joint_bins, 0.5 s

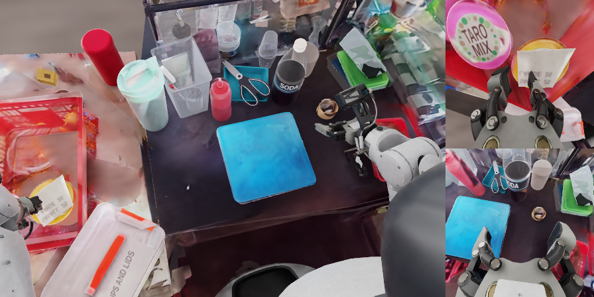R joints -90 -78 93 -126 -77 -2 64, 454 -253 194, 80 10 -59, 13 -99 2, 121. L joints 48 -38 -67 -57 34 10 -71, 468 593 110, 23 15 -96, 41 -91 -5, 34. Camera 175 152 954, 34 -11 -93, -30 -95 0

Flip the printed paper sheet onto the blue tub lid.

128 128 128 128 128 128 128 255 128 125 130 135 128 125 135 71
